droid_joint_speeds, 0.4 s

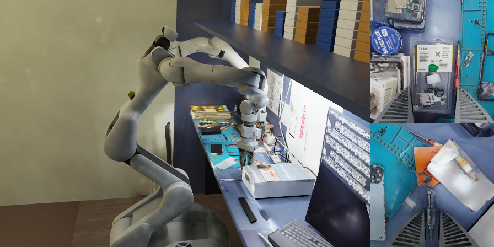R joints 42 -33 -120 -103 136 -49 -43, 394 -96 25, 0 0 -100, 64 -77 0, 26. L joints -52 32 135 -83 -47 34 -45, 544 222 49, -1 1 -100, -100 -3 1, 84. Base. Camera -120 -1677 867, 12 93 -34, 99 -12 0

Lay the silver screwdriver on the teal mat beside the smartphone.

[-0.03, 0.01, 0.00, 0.02, -0.02, 0.01, 0.02, 0.79, 0.00, 0.00, 0.00, 0.00, 0.00, 0.00, 0.00, 0.30, 0.000, 0.000, 0.000]
